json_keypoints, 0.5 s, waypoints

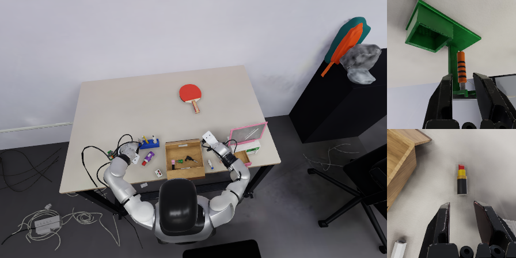R 390 -171 51, 58 5 -81, 51 -80 32, 27. L 344 346 74, 20 62 -76, -95 31 1, 23. Camera -134 -40 1051, 54 -2 -84, -5 -100 -1
{"right": {"points": [320.3, -176.4, 148.4, 378.3, -151.8, 43.6, 402.5, -189.7, 58.8]}, "left": {"points": [320.2, 272.2, 165.2, 323.6, 353.2, 74.1, 364.6, 339.6, 73.9]}}

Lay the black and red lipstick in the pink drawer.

{"right": {"points": [341.2, -177.5, 151.4, 394.7, -149.3, 45.2, 418.7, -187.7, 57.4]}, "left": {"points": [320.2, 272.1, 165.2, 323.2, 353.3, 74.2, 365.2, 339.4, 73.9]}}
